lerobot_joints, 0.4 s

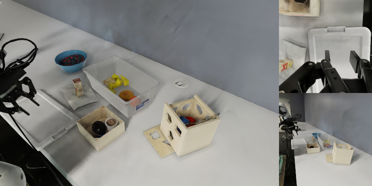R joints 37 -44 22 -165 -9 128 -27, 237 231 157, 34 -15 -93, -94 3 -35, 39. Camera 89 -397 661, 58 50 -64, 65 -76 -1
{"j1.pos": 36.7, "j2.pos": -44.4, "j3.pos": 22.4, "j4.pos": -165.0, "j5.pos": -9.0, "j6.pos": 127.8, "j7.pos": -26.6, "grip.pos": 45}

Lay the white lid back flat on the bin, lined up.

{"j1.pos": 42.7, "j2.pos": -46.7, "j3.pos": 30.6, "j4.pos": -164.2, "j5.pos": -5.3, "j6.pos": 122.6, "j7.pos": -17.7, "grip.pos": 46}
